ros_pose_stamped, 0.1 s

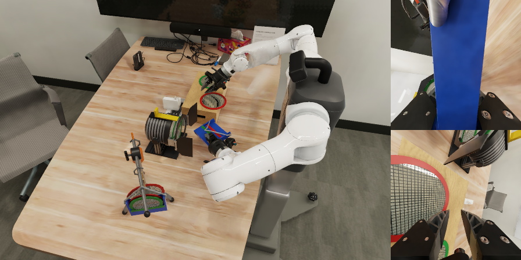R 450 -339 159, 65 22 -73, 70 22 68, 27. L 363 -35 113, 63 -73 -27, -37 4 -93, 21. Camera 182 810 1042, 19 -67 -71, -96 -27 0
right_pose: {position: {x: 0.4497, y: -0.3388, z: 0.1594}, orientation: {x: 0.546, y: 0.753, z: 0.299, w: 0.211}}
right_gripper: {position: 0.0267}
left_pose: {position: {x: 0.3627, y: -0.0348, z: 0.1128}, orientation: {x: -0.371, y: 0.707, z: -0.587, w: 0.136}}
left_gripper: {position: 0.0206}

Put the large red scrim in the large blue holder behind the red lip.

right_pose: {position: {x: 0.4035, y: -0.3313, z: 0.1674}, orientation: {x: 0.512, y: 0.712, z: 0.388, w: 0.283}}
right_gripper: {position: 0.0280}
left_pose: {position: {x: 0.3628, y: -0.0347, z: 0.1125}, orientation: {x: -0.371, y: 0.707, z: -0.587, w: 0.136}}
left_gripper: {position: 0.0000}
